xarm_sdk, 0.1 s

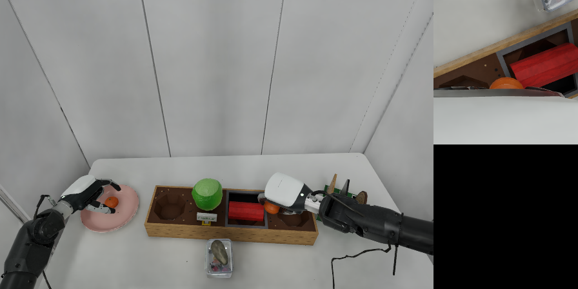R 484 -142 133, 4 16 -99, 44 88 16, 47, tips -61 118 175, -55 188 167, -41 122 106, -58 127 97, -85 124 93. L 540 368 115, 14 -58 -80, 98 -5 21, 65, tips -4 110 189, -5 195 181, 5 124 115, 24 129 113, 45 130 116. Camera 13 36 834, 74 -1 -68, -2 -100 -1
right.set_servo_cartesian([483.6, -141.8, 133.2, 170.5, -2.1, 154.0])
right.set_gripper_position(416)
right.move_thumb(-61.4, 118.4, 175.1)
right.move_index(-55.2, 188.0, 166.6)
right.move_middle(-40.7, 122.1, 105.8)
right.move_ring(-58.4, 126.7, 97.0)
right.move_little(-85.2, 123.8, 92.7)
left.set_servo_cartesian([539.9, 367.9, 114.8, 165.3, 34.1, 78.5])
left.set_gripper_position(581)
left.move_thumb(-4.2, 110.2, 189.1)
left.move_index(-5.3, 195.4, 181.3)
left.move_middle(4.7, 123.7, 114.7)
left.move_ring(23.5, 129.5, 112.7)
left.move_little(44.6, 130.0, 116.3)

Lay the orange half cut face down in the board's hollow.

right.set_servo_cartesian([485.6, -180.1, 119.4, 175.6, 0.6, 151.6])
right.set_gripper_position(0)
right.move_thumb(-61.4, 118.3, 175.1)
right.move_index(-55.3, 188.8, 166.6)
left.set_servo_cartesian([551.9, 378.5, 112.6, 167.2, 27.3, 78.5])
left.set_gripper_position(643)
left.move_thumb(-4.2, 110.3, 189.1)
left.move_index(-5.3, 195.2, 181.4)
